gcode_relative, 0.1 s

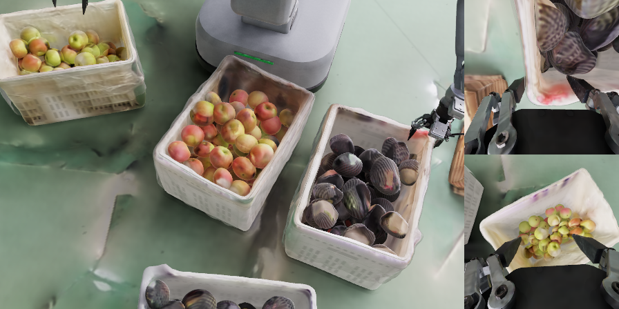R 235 -624 404, 39 -4 -92, 11 -99 9, 101. L 241 649 264, 19 -9 -98, -8 -99 8, 78. Camera 1193 262 1496, -48 -13 -86, -33 94 4

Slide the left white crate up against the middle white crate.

T1 G91 G1 X0.0 Y0.0 Z0.0 A0.0 B0.0 C0.0 S101.3
T2 G91 G1 X-0.5 Y-0.7 Z0.4 A-0.1 B-0.1 C0.3 S73.0
